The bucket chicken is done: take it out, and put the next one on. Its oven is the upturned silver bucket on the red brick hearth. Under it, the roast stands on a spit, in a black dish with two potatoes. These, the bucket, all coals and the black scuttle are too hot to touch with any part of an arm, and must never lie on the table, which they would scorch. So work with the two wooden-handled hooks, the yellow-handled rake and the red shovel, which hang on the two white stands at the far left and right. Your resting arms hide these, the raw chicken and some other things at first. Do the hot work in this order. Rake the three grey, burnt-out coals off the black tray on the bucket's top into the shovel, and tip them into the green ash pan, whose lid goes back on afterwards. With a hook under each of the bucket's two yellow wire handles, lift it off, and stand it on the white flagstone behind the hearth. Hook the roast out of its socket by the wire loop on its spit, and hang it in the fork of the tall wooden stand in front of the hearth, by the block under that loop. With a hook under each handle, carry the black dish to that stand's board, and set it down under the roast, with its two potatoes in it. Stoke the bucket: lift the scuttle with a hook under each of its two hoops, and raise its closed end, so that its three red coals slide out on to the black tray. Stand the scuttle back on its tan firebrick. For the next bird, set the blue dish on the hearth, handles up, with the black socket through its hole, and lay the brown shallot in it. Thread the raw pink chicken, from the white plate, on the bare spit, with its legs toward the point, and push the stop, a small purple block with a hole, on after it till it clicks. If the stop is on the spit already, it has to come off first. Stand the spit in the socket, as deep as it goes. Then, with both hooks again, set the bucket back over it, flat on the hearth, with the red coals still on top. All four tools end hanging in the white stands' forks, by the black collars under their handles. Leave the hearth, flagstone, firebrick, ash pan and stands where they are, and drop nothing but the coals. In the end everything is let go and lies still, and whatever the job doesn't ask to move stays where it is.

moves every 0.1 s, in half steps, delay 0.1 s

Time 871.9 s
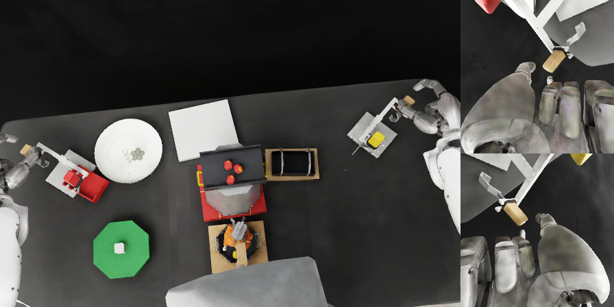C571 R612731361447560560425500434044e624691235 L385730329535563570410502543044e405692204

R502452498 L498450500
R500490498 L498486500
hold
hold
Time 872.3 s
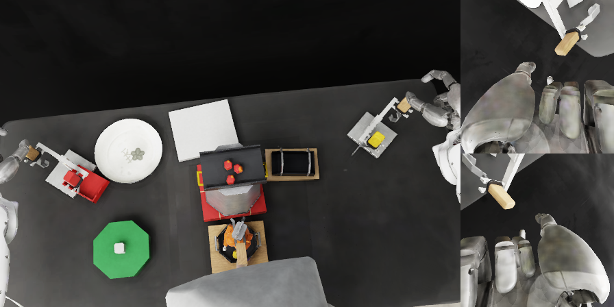C571 R612722360447560560425501434044e627687234 L385722329535563570410502543044e403689203

hold
hold
hold
hold
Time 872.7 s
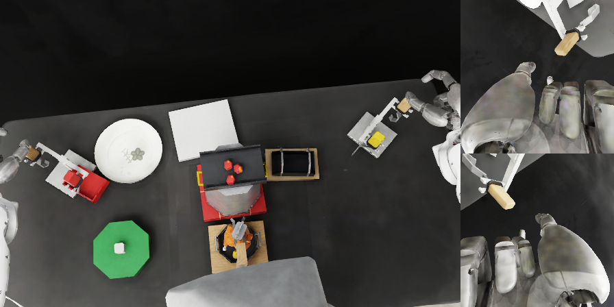C571 R612722360447560560425500434044e627687234 L385722329535563570410502543044e403689203

hold
hold
hold
hold
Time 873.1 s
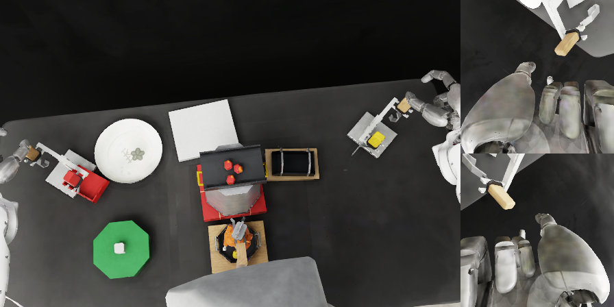C571 R612722360447560560425500434044e627687234 L385722329535563570410502543044e403689203

hold
hold
hold
hold
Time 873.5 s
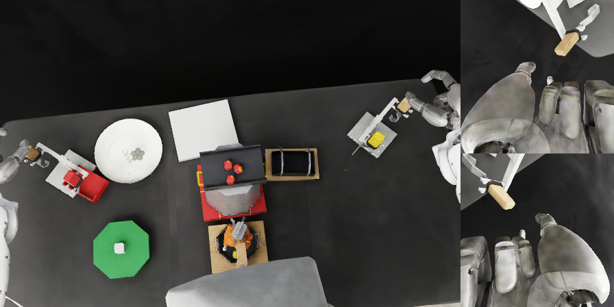C571 R612722360447560560425500434044e627687234 L385722329535563570410502543044e403689203

done
